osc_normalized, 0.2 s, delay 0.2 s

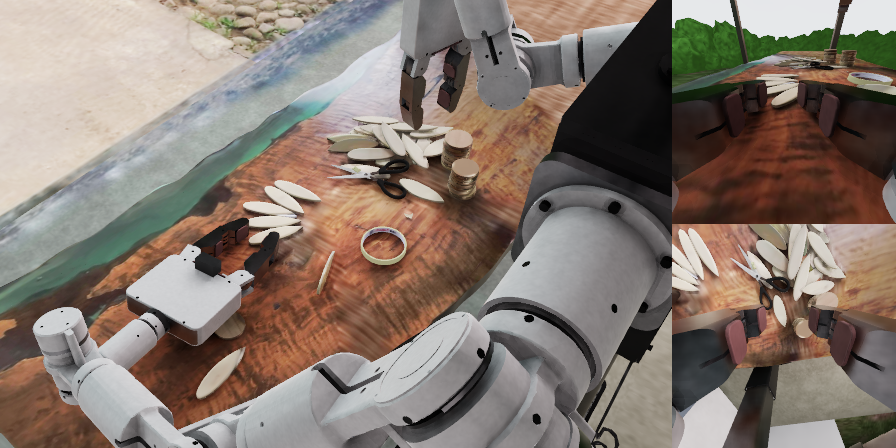R 424 -273 181, 1 0 -100, -32 -95 -1, 75. L 589 52 19, 10 -97 -21, -99 -10 -3, 59. Camera -55 689 1021, 40 -55 -74, -81 -59 0

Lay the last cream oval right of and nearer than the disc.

[0.000, 0.000, 0.000, 0.000, 0.000, 0.000, -0.48, 0.006, 0.001, -0.004, 0.000, 0.000, 0.000, -0.08]
